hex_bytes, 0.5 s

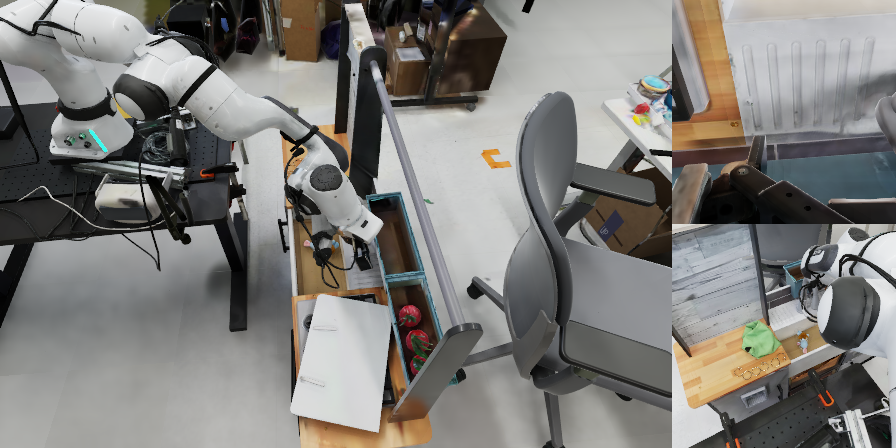R 88 931 611, 32 94 7, -9 -4 100, 89. Camera 1160, 0 79 61, 100 0 0

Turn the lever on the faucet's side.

8027FB7FE80380C80A000
